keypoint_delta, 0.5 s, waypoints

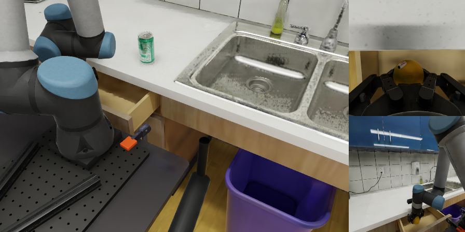R -336 651 898, 6 99 13, 86 1 -51, 48. Camera 586, 0 68 74, 100 0 0

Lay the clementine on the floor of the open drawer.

R503563488519500489481500511
